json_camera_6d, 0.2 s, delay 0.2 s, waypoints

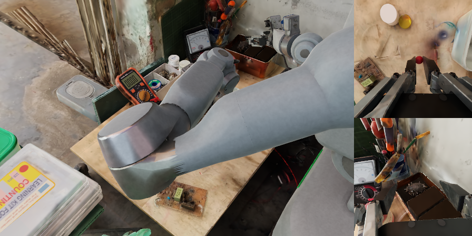R 296 -314 1216, -32 -36 87, 93 -28 23, 81. L 61 53 995, -9 57 82, 75 -50 43, 14. Camera 864, -1 -67 -75
{"right": {"position": [0.296, -0.314, 1.216], "rotation": [-0.160, -0.890, -0.427, 0.933, -0.277, 0.230], "gripper": 0.081}, "left": {"position": [0.061, 0.053, 0.995], "rotation": [-0.650, -0.656, 0.384, 0.755, -0.498, 0.428], "gripper": 0.014}}

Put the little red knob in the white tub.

{"right": {"position": [0.296, -0.314, 1.216], "rotation": [-0.160, -0.890, -0.427, 0.932, -0.278, 0.230], "gripper": 0.081}, "left": {"position": [0.099, -0.019, 1.040], "rotation": [-0.652, -0.662, 0.369, 0.751, -0.497, 0.434], "gripper": 0.000}}
